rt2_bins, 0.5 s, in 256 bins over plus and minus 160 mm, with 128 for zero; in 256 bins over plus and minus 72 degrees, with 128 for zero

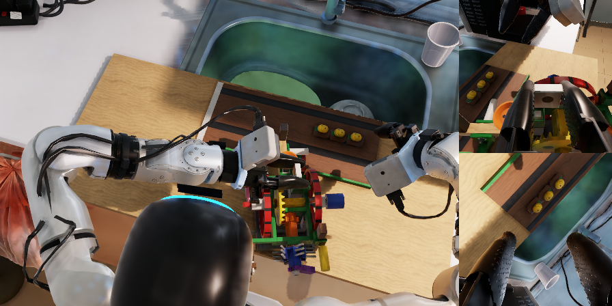R 348 -241 139, 50 32 -80, 54 61 58, 51. L 266 -100 157, 20 -94 -28, -98 -21 1, 24. Camera -90 -50 860, 47 8 -88, 16 -99 0

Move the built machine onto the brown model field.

0 128 128 128 128 128 128 86 128 128 137 128 129 128 255
